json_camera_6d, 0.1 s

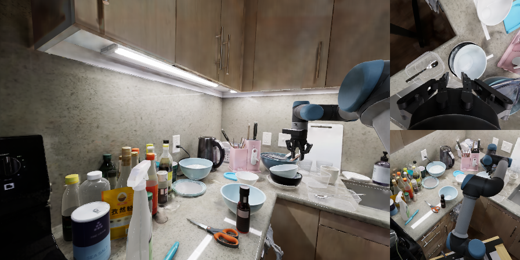R 569 147 872, 2 99 14, -45 -11 88, 35. Camera 405, 3 -99 -10
{"arm": {"position": [0.569, 0.147, 0.872], "rotation": [-0.891, 0.078, -0.448, -0.454, -0.113, 0.884], "gripper": 0.035}}

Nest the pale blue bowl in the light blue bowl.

{"arm": {"position": [0.569, 0.151, 0.873], "rotation": [-0.890, 0.075, -0.450, -0.456, -0.108, 0.883], "gripper": 0.035}}
